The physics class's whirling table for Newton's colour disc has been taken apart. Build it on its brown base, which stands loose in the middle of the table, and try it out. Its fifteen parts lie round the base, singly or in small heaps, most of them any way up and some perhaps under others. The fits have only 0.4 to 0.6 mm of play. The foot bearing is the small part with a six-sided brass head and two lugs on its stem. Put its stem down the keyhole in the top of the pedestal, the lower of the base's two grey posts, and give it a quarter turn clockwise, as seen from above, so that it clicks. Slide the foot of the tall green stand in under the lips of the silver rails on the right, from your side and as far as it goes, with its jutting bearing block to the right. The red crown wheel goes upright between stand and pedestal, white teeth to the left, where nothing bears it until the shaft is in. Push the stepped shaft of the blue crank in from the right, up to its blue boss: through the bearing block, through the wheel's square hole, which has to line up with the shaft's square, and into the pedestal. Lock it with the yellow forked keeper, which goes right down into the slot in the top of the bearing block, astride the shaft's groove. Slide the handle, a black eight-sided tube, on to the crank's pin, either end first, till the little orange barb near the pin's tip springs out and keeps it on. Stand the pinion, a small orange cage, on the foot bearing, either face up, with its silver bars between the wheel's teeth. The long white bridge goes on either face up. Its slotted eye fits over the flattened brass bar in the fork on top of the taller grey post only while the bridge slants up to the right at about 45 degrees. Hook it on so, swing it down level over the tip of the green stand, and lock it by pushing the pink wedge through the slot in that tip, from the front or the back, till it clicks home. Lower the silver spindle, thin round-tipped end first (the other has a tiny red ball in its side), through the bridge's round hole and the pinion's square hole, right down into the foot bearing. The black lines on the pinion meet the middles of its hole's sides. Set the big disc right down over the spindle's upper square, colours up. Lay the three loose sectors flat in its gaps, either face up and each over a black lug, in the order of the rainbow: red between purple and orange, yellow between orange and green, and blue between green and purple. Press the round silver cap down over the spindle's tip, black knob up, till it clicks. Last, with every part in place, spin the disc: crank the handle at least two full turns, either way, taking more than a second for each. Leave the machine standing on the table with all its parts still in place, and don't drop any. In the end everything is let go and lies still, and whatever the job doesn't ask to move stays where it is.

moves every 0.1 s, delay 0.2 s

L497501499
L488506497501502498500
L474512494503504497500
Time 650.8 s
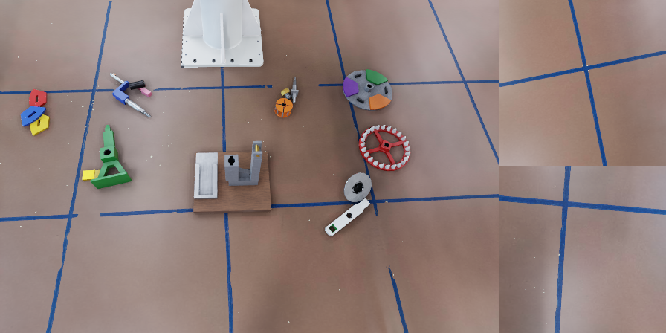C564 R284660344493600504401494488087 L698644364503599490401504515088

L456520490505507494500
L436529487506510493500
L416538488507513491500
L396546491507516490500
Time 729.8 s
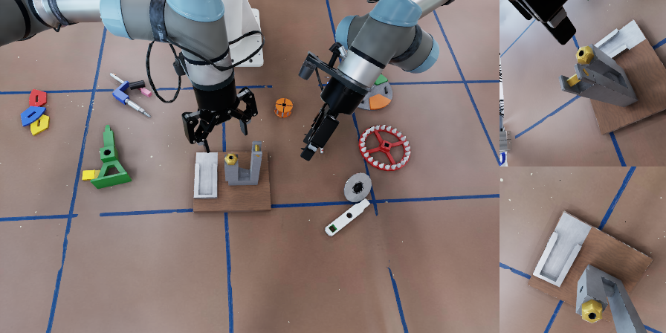C564 R492653335513596475588501548086 L534654330458576451525562574088

R395575528490509498500
R415557524492507498500
R406551528492508497500
R399543533491508497500
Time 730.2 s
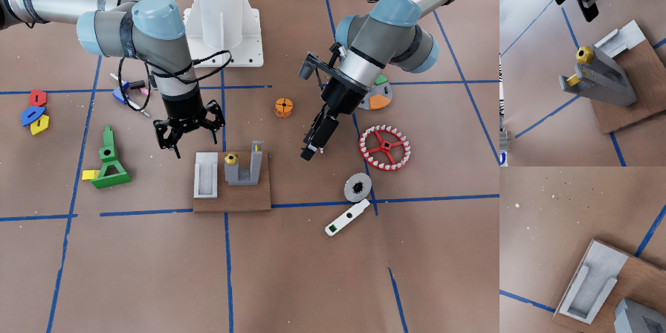C564 R468672340512594467591503542086 L534654330458576451525562574088

R387536538490509496500
R380526541489509495500
R382514541489509494500
R390502539490509494500
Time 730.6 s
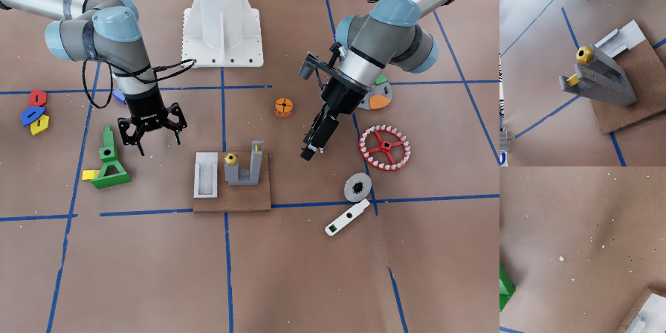C564 R446681347512591460593503536086 L534654330458576451525562574088

R404493535491508494500
R422488529493506495500
R444488521495505496500
R464491514497503497500
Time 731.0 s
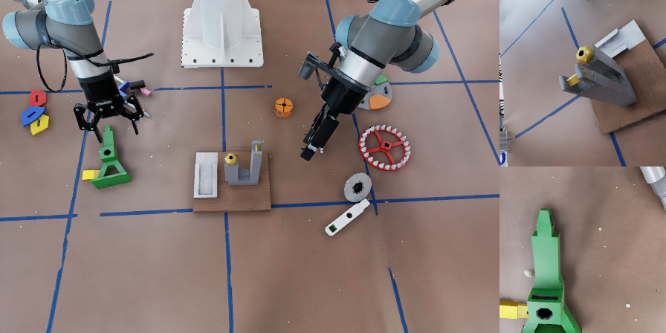C564 R418681356514586451596501528086 L534654330458576451525562574088

R480494508
R490497505
R495499503
R498499502
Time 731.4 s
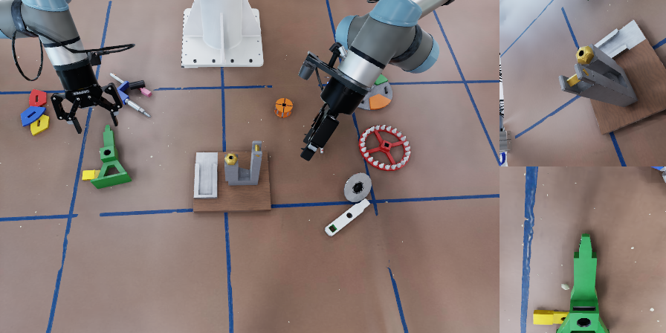C564 R412680358514585449596500526086 L534654330458576451525562574088

hold
hold
hold
hold
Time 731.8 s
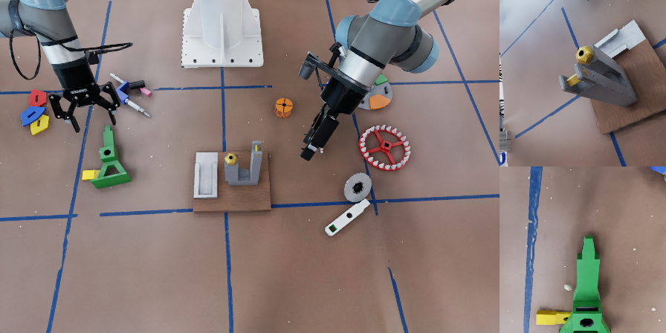C564 R411679359515585449596499526086 L534654330458576451525562574088

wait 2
R502512493
R506536480
R510558465
R511562461
R508549468
R505532478
R503518487
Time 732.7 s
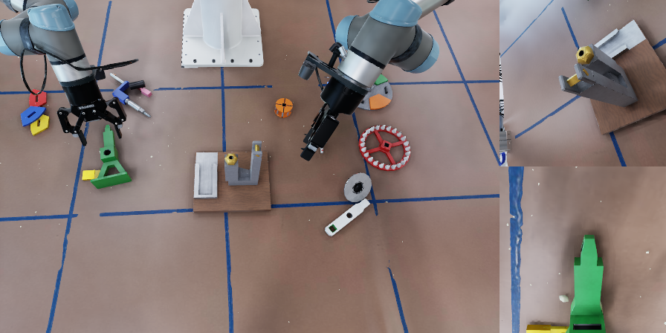C564 R414692352515585449596499526086 L534654330458576451525562574088

R501509493
R500504496
R500502498
hold
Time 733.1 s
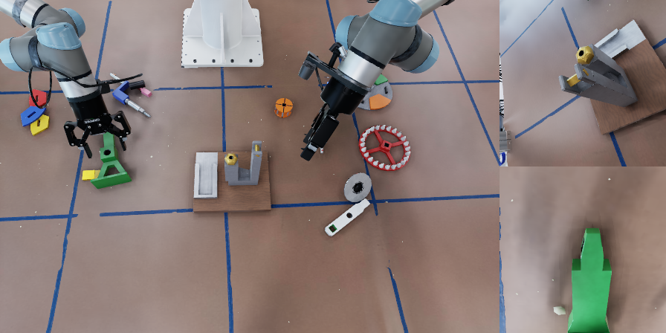C564 R414696349515585449596499526086 L534654330458576451525562574088

hold
hold
hold
hold
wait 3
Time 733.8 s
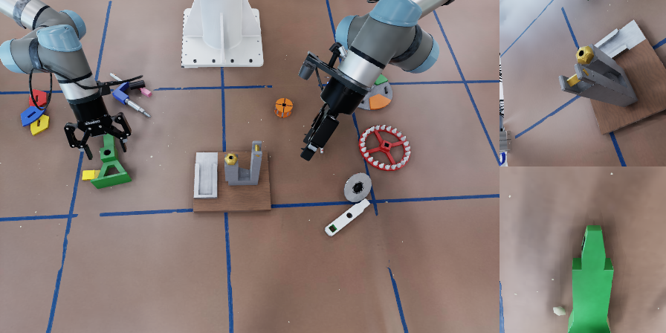C564 R415696348515585449596499526086 L534654330458576451525562574088

hold
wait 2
R500500500500500500460
R500500500500500500460
R500500500500500500460
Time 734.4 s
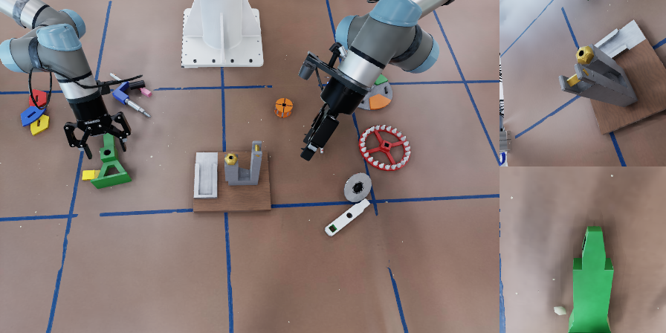C564 R414696348514585449596499526086 L534654330458576451525562574088

hold
R500500500500500500460
R500500500500500500460
R500500500500500500460
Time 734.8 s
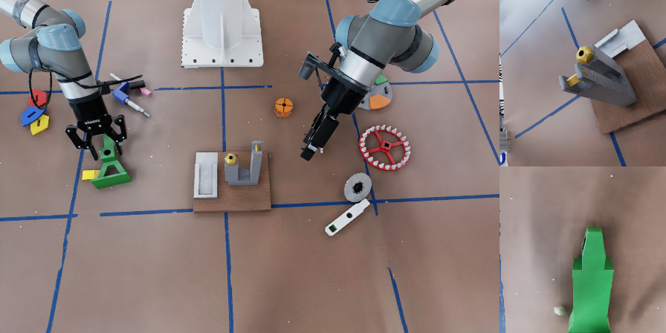C564 R414696348514585449596499526047 L534654330458576451525562574088

R500500500500500500460
R500500500500500500460
R500500500500500500462
R500500500500500500462
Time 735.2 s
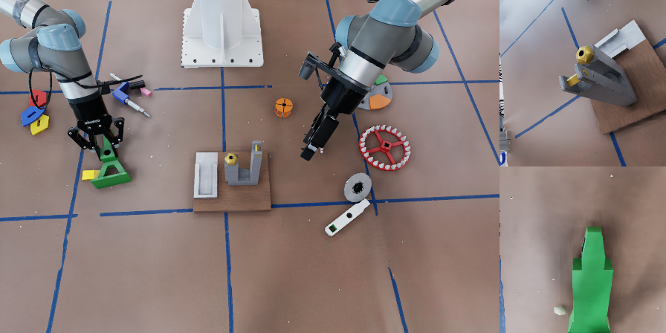C564 R414696348514585449596499526037 L534654330458576451525562574088

R500500500500500500462
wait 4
R500497500
R500494500
R500487500
R500481500
R499470499
